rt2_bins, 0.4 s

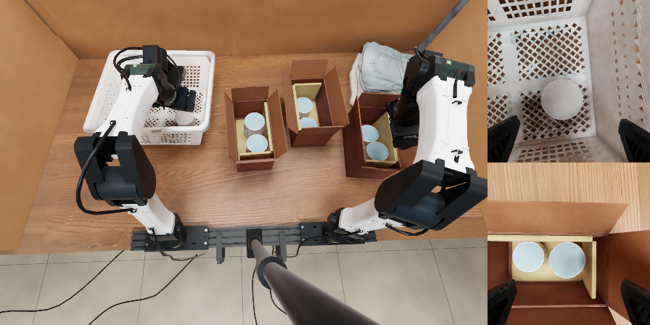R 256 -415 212, -6 -38 -92, -100 9 3, 90. L 422 235 141, 35 -9 -93, -20 -98 2, 90. Camera -27 33 790, 34 -1 -94, -3 -100 0

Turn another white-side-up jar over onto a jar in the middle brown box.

0 128 128 128 128 128 128 0 128 128 121 128 128 129 1
